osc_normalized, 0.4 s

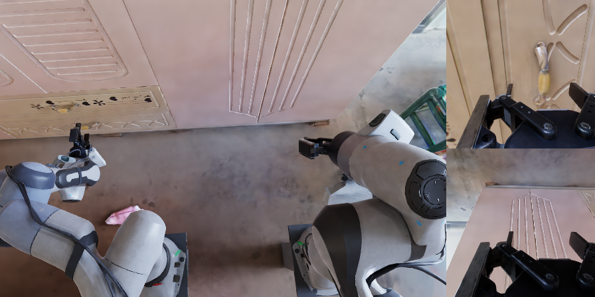R 247 -202 805, 50 1 -86, -1 100 0, 88. L 572 657 231, 99 2 -17, -17 2 -99, 88. Camera 31 47 1445, 31 -1 -95, -7 -100 -1

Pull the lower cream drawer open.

[0.000, 0.000, 0.000, 0.000, 0.000, 0.000, -0.99, 0.000, 0.001, -0.004, 0.000, -0.004, 0.004, -1.00]
